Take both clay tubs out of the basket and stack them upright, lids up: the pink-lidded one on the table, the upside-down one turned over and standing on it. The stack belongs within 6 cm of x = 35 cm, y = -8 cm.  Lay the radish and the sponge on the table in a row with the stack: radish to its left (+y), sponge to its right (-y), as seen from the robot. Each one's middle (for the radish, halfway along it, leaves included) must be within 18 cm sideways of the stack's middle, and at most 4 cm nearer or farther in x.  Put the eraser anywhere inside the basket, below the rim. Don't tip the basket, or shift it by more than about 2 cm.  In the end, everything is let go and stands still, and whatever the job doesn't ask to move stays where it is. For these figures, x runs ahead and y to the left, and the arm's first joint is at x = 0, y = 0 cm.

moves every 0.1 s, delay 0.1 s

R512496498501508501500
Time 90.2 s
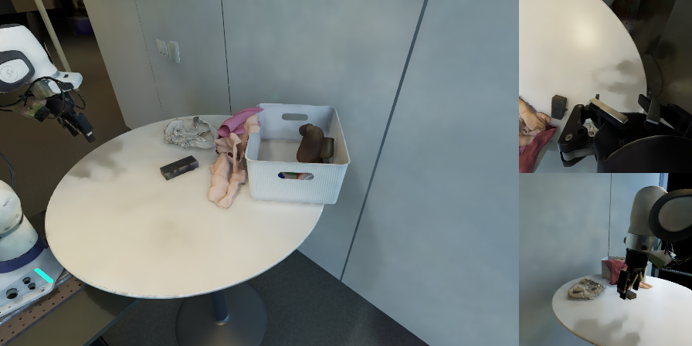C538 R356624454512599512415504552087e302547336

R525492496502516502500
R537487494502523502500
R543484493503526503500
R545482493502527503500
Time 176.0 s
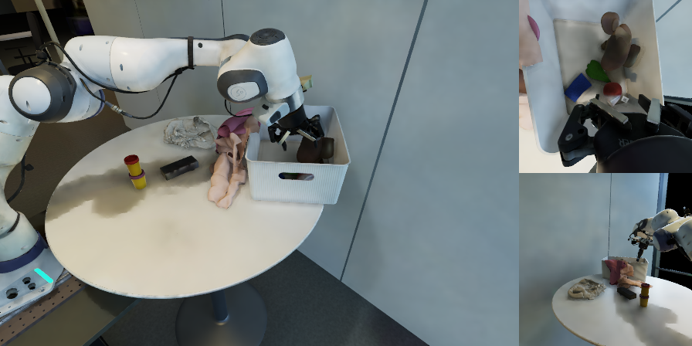C538 R532617427532592522594473477087e391564403

R508513490495509499500
R507508490496508499500
R507505489497507499500
R507504489497506499500
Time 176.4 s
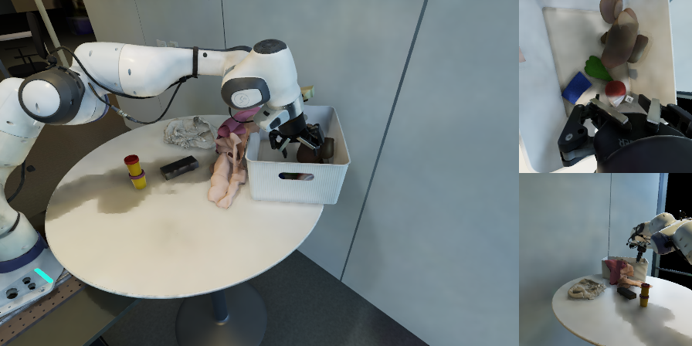C538 R532623427531594517593474474087e392567404

R507504489497506499500
R507504490497506499500
R506504490498507499500
R506501491498506498500
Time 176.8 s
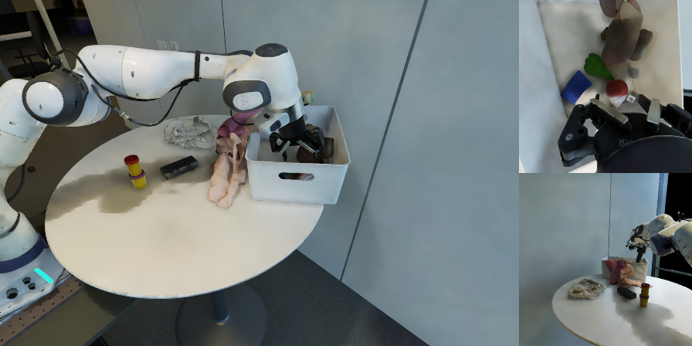C538 R532626427530594514593475473087e393568405

R506498491498505498500
R506496491499505498500
R506495490499505498500
R506494490499505498500
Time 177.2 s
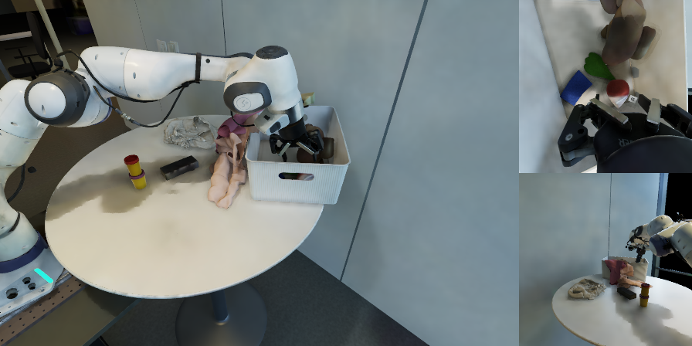C538 R532628427529595513593475473087e393569406

R506495490499504498500
R506495490499504498500
R506495491499504498500
R506495491499504498500
R506495490499504498500
R506495490499504498500
R506495490499504498500
R506495490499504498500
R506495490499504498500
R505495492500504498500
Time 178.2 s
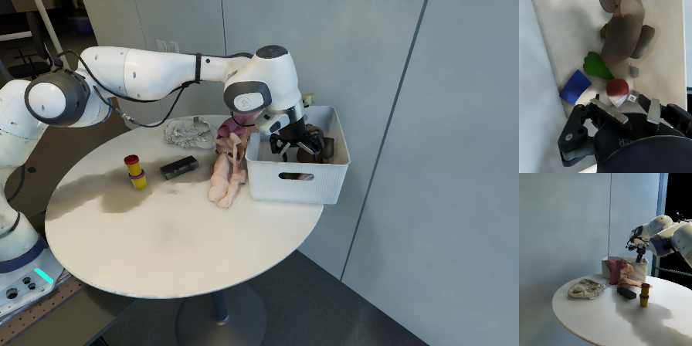C538 R533627426530595512592474472087e393569406

R504496495500503498500
R502497497
R500498498
hold
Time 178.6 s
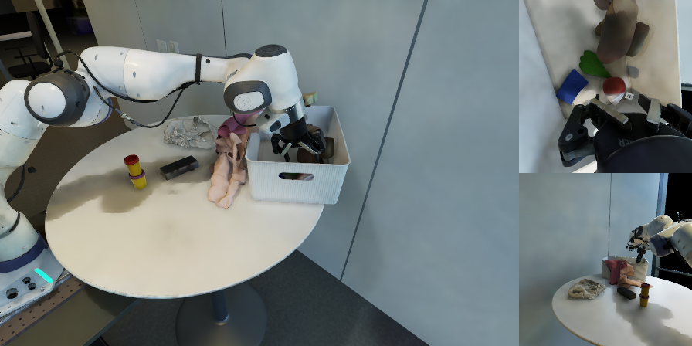C538 R534627425532594511591472470087e393569405

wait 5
R498500500
R498500500
R502513501502502501500
R507526503503504501500
R511535505503504501500
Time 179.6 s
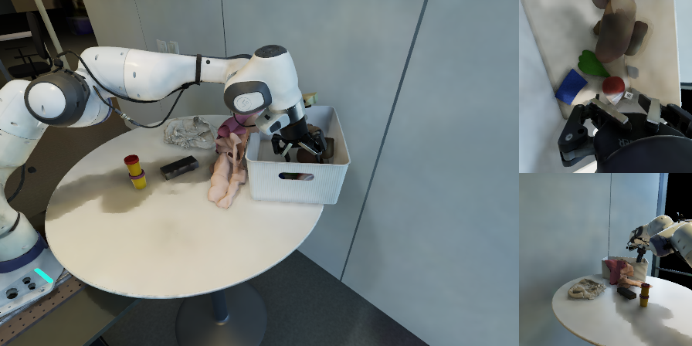C538 R534627424532594510591472468087e394569405

R514539506503504501500
R513531506502503500500
R514525507
R513519508
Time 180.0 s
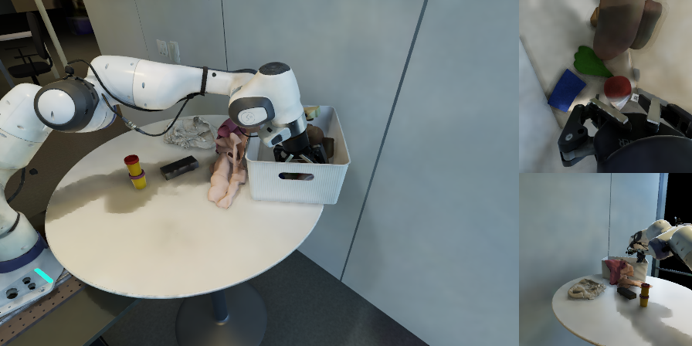C538 R536637424531595509590474464087e396573406

R513516509503499499500
R511512508503499500500
R511511508503499500500
R511510507503499500500
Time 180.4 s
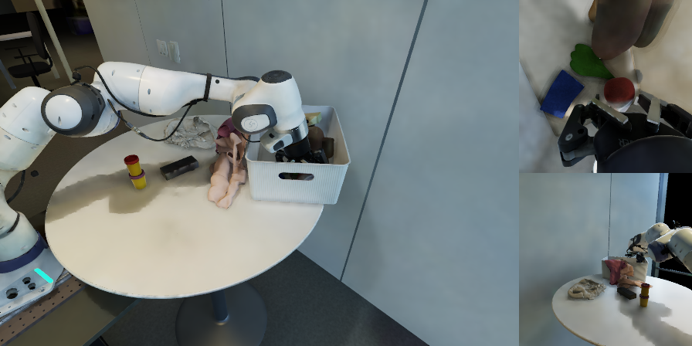C538 R538642425531595508589473464087e397576406

R510511508503499500500
R509511508503500500500
R509512508503500500500
R509512508503500500500
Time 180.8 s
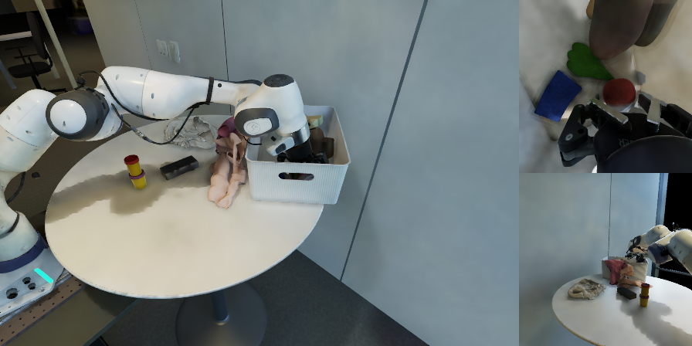C538 R539644425531595508589473464087e399578406

R508509508503499499500
R508506507504499499500
R507504507504499499500
R506503507503499500500
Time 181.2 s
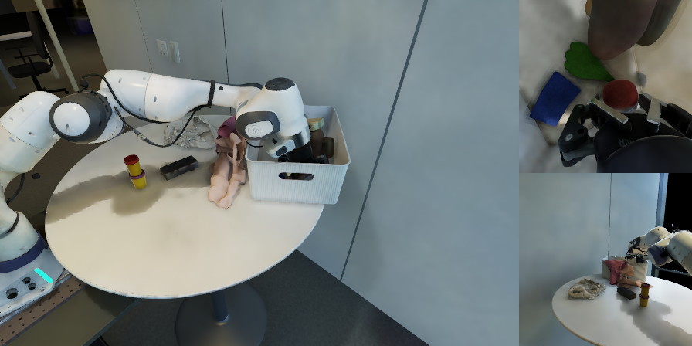C538 R540646425532594508589473464087e399580406

R505502506503499500500
R505503507503499500460
R504503506503499500460
R504503506503499500460
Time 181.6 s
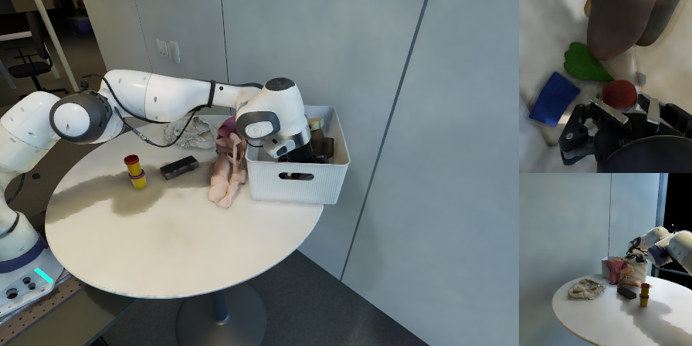C538 R540646425532594509589473464079e400580406

R504503506503499500460
R504504506503499500460
R503505506503499500460
R503505505503499500460
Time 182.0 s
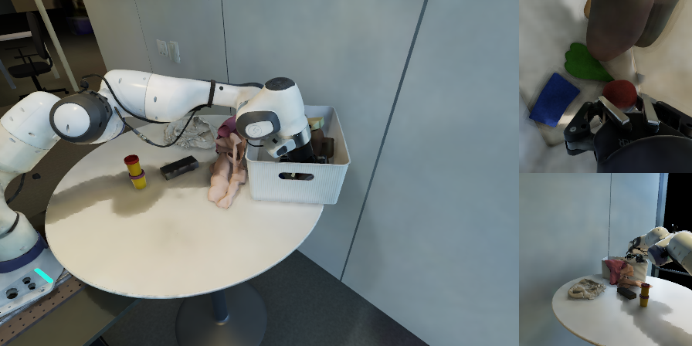C538 R540646426532594509589473463064e400580405

R503505505502499500460
R503505505
R503505505
R503505505
R503505505
R503505505
R502504503
